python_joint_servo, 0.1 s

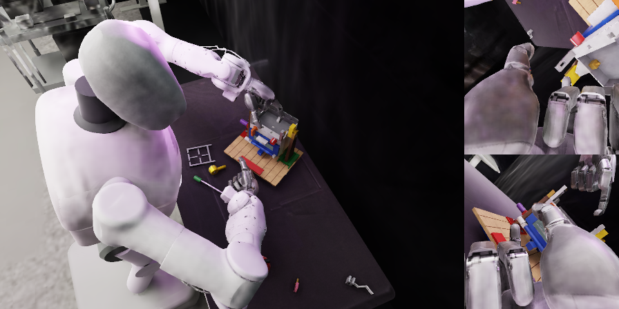R joints 81 -48 -29 97 22 3 5, 385 -8 121, 4 97 24, -17 -23 96, 32, tips -52 -73 197, -48 -113 196, -27 -77 96, -7 -80 91, 11 -88 81. L joints 87 -45 6 97 -55 9 -29, 501 28 248, -12 -63 -77, 97 10 -23, 67, tips -57 57 196, -57 136 197, -27 77 97, -6 80 92, 12 87 83. Camera 120 -559 1063, 22 52 -83, 92 -40 -1
right.servo_j([1.418, -0.832, -0.504, 1.700, 0.388, 0.061, 0.079])
right.gripper.move(0.032)
right.move_thumb(-0.052, -0.073, 0.197)
right.move_index(-0.048, -0.113, 0.196)
right.move_middle(-0.027, -0.077, 0.096)
right.move_ring(-0.007, -0.080, 0.091)
right.move_little(0.011, -0.088, 0.081)
left.servo_j([1.514, -0.788, 0.107, 1.691, -0.968, 0.150, -0.508])
left.gripper.move(0.067)
left.move_thumb(-0.057, 0.057, 0.196)
left.move_index(-0.057, 0.136, 0.197)
left.move_middle(-0.027, 0.077, 0.097)
left.move_ring(-0.006, 0.080, 0.092)
left.move_little(0.012, 0.087, 0.083)

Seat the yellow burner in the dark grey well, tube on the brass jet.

right.servo_j([1.428, -0.805, -0.536, 1.672, 0.224, 0.082, 0.138])
right.gripper.move(0.044)
right.move_thumb(-0.054, -0.069, 0.197)
right.move_index(-0.050, -0.117, 0.197)
right.move_middle(-0.027, -0.077, 0.097)
left.gripper.move(0.070)
